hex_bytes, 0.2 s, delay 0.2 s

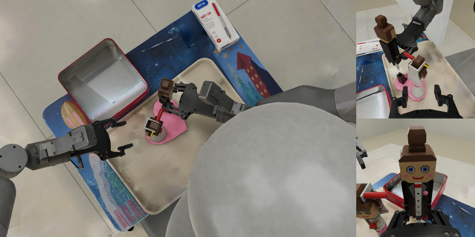R -26 1079 230, -92 23 30, 31 -1 95, 27. L -131 1030 124, 83 48 27, 30 1 -95, 48. Camera 1241, 0 99 16, 100 0 0

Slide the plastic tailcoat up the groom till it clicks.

7FB7FC7FA8017F6803B2C7587FD83E80D7A67EB517
